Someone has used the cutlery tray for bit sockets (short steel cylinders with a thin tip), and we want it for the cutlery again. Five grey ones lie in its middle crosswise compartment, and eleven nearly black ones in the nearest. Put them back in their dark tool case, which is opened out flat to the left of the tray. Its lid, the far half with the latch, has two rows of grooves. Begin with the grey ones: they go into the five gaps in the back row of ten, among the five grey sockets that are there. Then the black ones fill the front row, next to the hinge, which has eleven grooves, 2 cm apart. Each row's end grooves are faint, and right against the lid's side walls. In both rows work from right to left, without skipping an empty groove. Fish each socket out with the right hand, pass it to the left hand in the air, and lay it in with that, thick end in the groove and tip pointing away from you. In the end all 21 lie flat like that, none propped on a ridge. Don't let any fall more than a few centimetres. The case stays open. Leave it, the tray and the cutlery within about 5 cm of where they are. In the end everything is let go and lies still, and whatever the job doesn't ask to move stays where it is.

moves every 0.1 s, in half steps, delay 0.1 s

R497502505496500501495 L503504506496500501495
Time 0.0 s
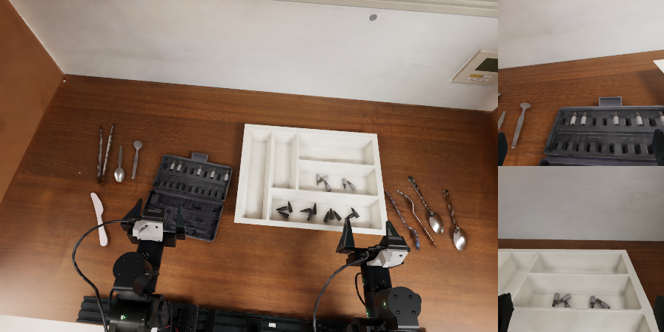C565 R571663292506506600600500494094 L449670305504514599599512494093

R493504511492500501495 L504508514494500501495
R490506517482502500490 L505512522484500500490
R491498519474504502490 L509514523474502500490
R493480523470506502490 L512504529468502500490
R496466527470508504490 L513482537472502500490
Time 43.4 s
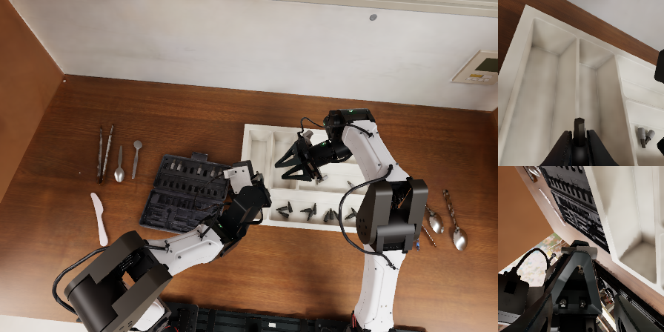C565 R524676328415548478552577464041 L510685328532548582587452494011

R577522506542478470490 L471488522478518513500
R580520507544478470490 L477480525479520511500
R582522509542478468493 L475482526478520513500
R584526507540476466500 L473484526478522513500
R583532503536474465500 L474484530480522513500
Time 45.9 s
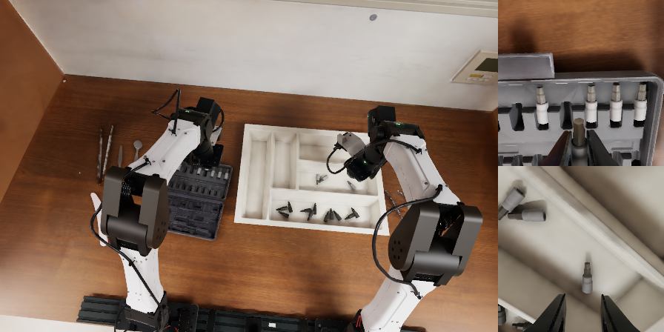C565 R580692335500600509581495559024 L473697343502600506598499480011

R528538480492502497500 L487520506
R525538478492502497500 L487522506
R521536479490500497500 L488522504497500505500
R519532479490500497500 L490522503495500505500
R517530479490500497500 L490520503497500505500
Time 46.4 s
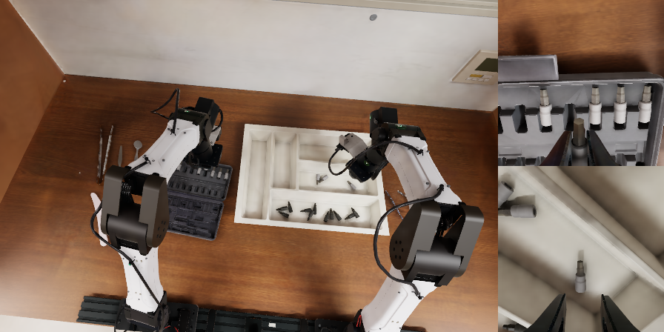C565 R582693335501599510580494559024 L472698343502600506598499479011

R517530479490502497500 L490518503
R517530479490502497500 L490514503
R514528482492502499500 L490514503
R509524489494500499500 L492512503
R503518494 L494508503
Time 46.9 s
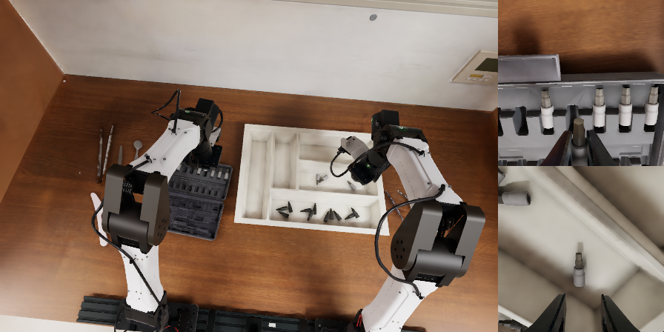C565 R584695333502600508581494559024 L471700343501600504598500479011

R499514496 L499502504
R498512498 L501498504
R498510498
R498506498
R498502500
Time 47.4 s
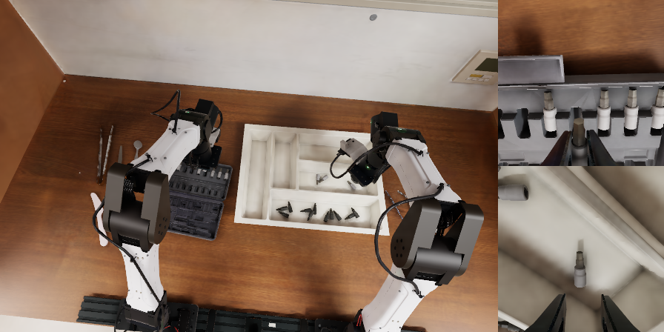C565 R584697332502600506580495559024 L471700343500600504598501479011

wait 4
R500510500498500502500 L500506500498500498500
R500520500496498503500 L498512500
R500534498493498505500 L498518500496502499500
R502538498493496505500 L498518498
R502532500495496505500 L500516498496502499500
R502524502497498505500 L502512498
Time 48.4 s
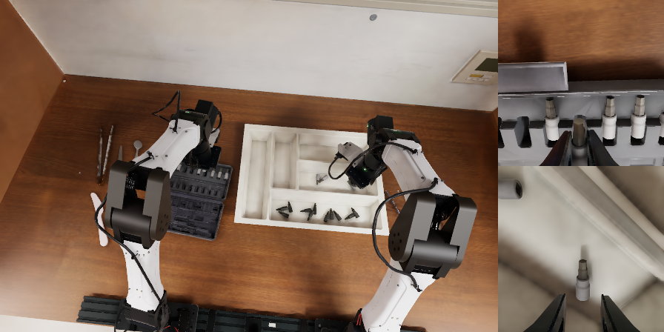C565 R584703332501600502580498560024 L470703344500600503598501479011

R500520500 L502512498496502499500
R500518502499500504500 L502510498
R500512500 L502506498
R500512500 L502506498
R498512502499500504500 L504508497
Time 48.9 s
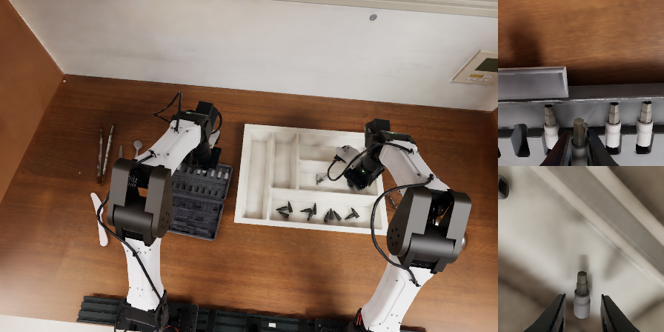C565 R585707332501600500579499561024 L470705344499600502598501478011

R498512500 L504508497
R498512500 L503510495496500499500
R498506502 L503508494
R498504500 L503508495
R498504500 L501504496
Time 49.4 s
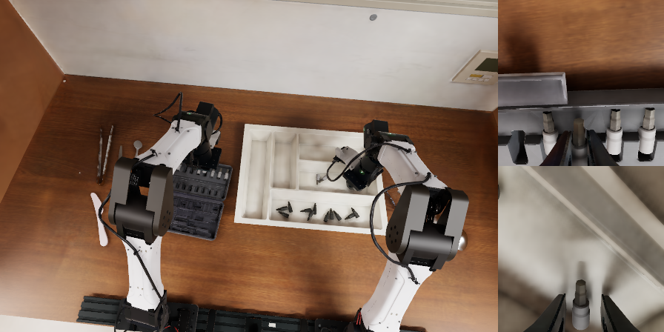C565 R585709332501600499579500561024 L470706344499600501598501478011

R498504498 L503502495
L503500495
L503500495
L503500495
L503500495
L501500496
hold
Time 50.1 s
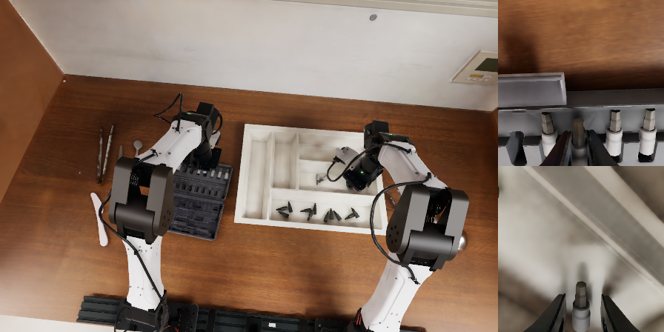C565 R585709332500600499579501561024 L470706344499600501598501478011

hold
hold
hold
hold
R500500500498500500495 L500500498500500500514
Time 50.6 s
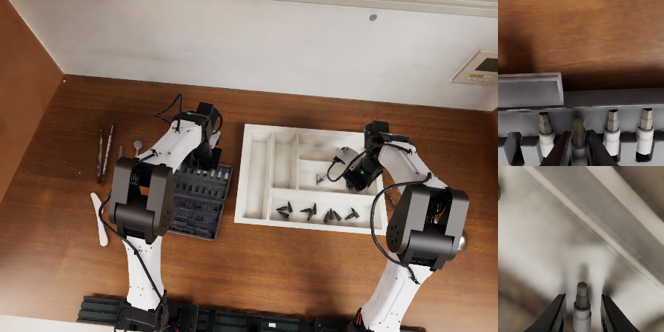C565 R584709332499600499579501561024 L470706344500600501598500478011

R500500500498500500495
R500500502498500500490 L500500498500500500496
R502500502500500498490 L500500498500500500490
R505500503500500498492 L500500498500500500495
R505500505500500498494
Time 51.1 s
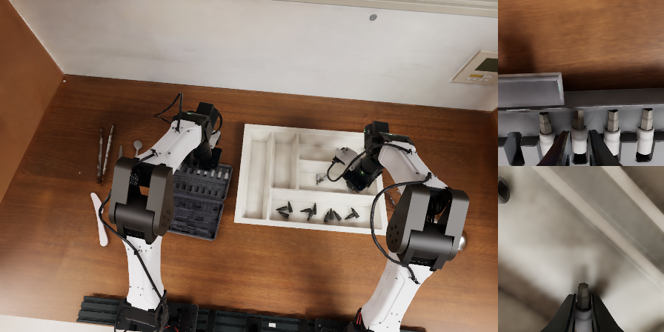C565 R584709331497600498579503561012 L470706344500600501598500478014

R505500505500500498495
R505500505502500498495
R505500503502500498505
R504500501
hold
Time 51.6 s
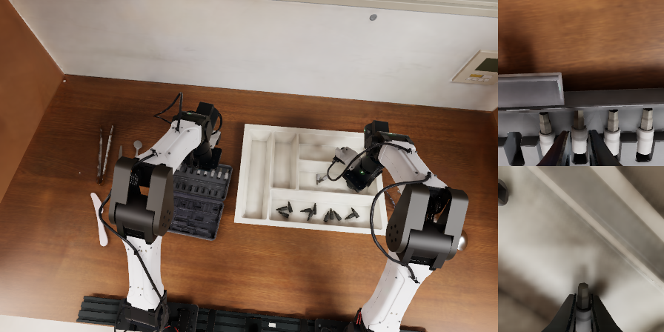C565 R584709332497600498579503561011 L470706344500600501598500478014

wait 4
R503490504504500497500 L500488500502500500500
R503478508506500497500 L501476504506500497500
R506452511512500496500 L507452505511502494500
R506426515518500496500 L511428507517506492500
R498398514522500495500 L521420505524516487540
R488372516526500498500 L529424502528526484540
